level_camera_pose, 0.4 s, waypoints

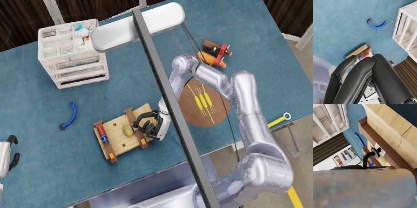R -72 1161 355, -90 39 20, 22 80 -55, 8, tips -11 100 105, -30 105 137, -31 74 86, -43 74 67, -58 71 57. L -442 1046 242, 45 78 43, -7 -45 89, 28, tips 20 95 117, 44 115 141, 34 77 77, 47 83 63, 62 81 51. Camera 1262, 0 94 35, 100 0 0
R482790339410539520522580445008t500500500i500500500m500500500r500500500l500500500 L389762311545578543493455589028t500500500i500500500m500500500r500500500l500500500

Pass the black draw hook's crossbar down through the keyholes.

R482792339410539520522580445000t500500501 L390762311544579543494455589031t499501498
